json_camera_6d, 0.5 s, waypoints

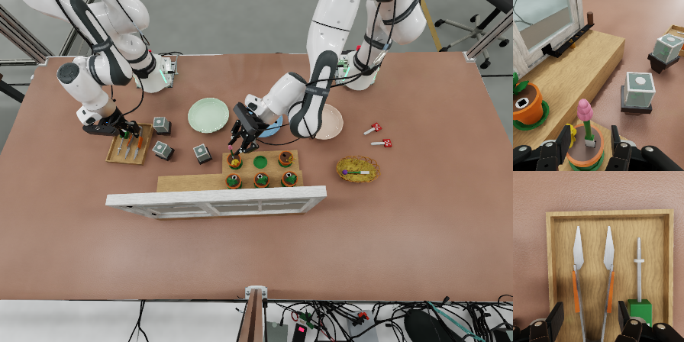R -571 -162 991, 1 41 91, -100 -8 5, 62. L -89 -91 875, -65 59 49, -51 -81 30, 48. Camera 935, -2 -33 -94
{"right": {"position": [-0.571, -0.162, 0.991], "rotation": [-0.090, 0.911, -0.403, -0.996, -0.077, 0.047], "gripper": 0.062}, "left": {"position": [-0.089, -0.091, 0.875], "rotation": [-0.572, 0.056, -0.818, -0.506, -0.809, 0.298], "gripper": 0.048}}

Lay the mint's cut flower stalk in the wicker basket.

{"right": {"position": [-0.571, -0.162, 0.991], "rotation": [-0.090, 0.911, -0.403, -0.996, -0.078, 0.047], "gripper": 0.062}, "left": {"position": [-0.098, -0.079, 0.882], "rotation": [-0.565, 0.056, -0.823, -0.509, -0.809, 0.294], "gripper": 0.048}}
